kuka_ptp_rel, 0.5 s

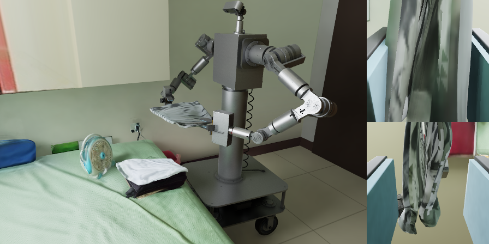R joints 125 -62 15 67 -9 48 -43, 375 -120 463, 14 99 1, 0 1 -100, 31. L joints -75 -27 145 -108 -21 -42 -89, 339 293 472, 50 -87 0, -4 -2 100, 27. Camera 855 1408 923, -33 -88 -34, -94 35 0

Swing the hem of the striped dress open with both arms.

R: PTP_REL {A1 -2.01, A2 -1.24, A3 0.52, A4 3.29, A5 -0.88, A6 -3.81, A7 -0.86}
R: GRIP(29.9)
L: GRIP(0.0)
